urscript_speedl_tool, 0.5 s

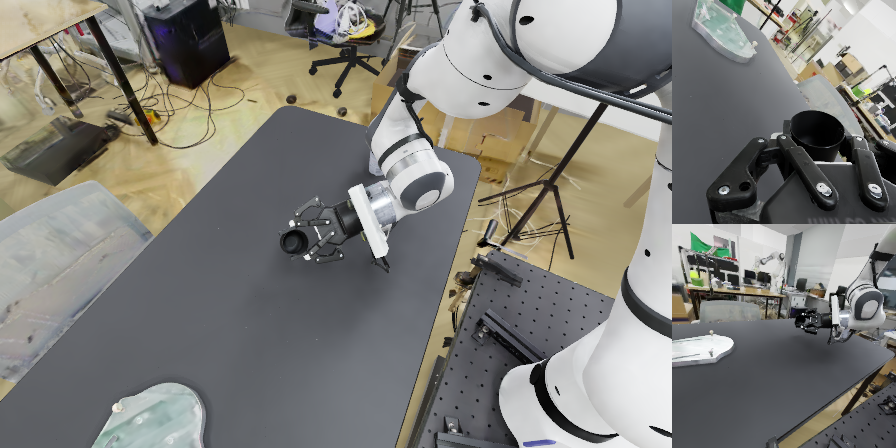R -95 597 407, -91 24 -33, -40 -64 65, 52. Camera 722, 0 79 61, 100 0 0

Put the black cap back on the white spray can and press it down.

speedl(in_tool([-0.081, 0.105, -0.209, -0.35, -0.15, -1.33]), a=5)
rq_move(220)
